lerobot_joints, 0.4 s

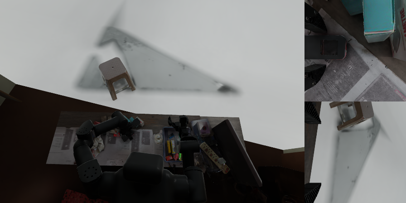R joints 12 -9 0 -126 -7 54 6, 478 -218 162, 80 14 -58, 16 -99 -2, 105. L joints -59 37 -89 -88 87 72 25, 330 190 17, -5 5 -100, -74 -67 1, 64. Camera 72 -33 1373, 40 2 -92, 4 -100 0
{"right_j1.pos": 11.6, "right_j2.pos": -8.7, "right_j3.pos": 0.0, "right_j4.pos": -125.8, "right_j5.pos": -7.0, "right_j6.pos": 53.8, "right_j7.pos": 5.6, "right_grip.pos": 100, "left_j1.pos": -58.8, "left_j2.pos": 36.9, "left_j3.pos": -88.5, "left_j4.pos": -87.7, "left_j5.pos": 87.1, "left_j6.pos": 71.7, "left_j7.pos": 25.0, "left_grip.pos": 61}

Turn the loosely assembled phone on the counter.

{"right_j1.pos": 11.6, "right_j2.pos": -8.7, "right_j3.pos": 0.0, "right_j4.pos": -125.8, "right_j5.pos": -7.0, "right_j6.pos": 53.8, "right_j7.pos": 5.6, "right_grip.pos": 100, "left_j1.pos": -60.0, "left_j2.pos": 36.5, "left_j3.pos": -91.1, "left_j4.pos": -86.9, "left_j5.pos": 87.1, "left_j6.pos": 70.1, "left_j7.pos": 24.1, "left_grip.pos": 60}
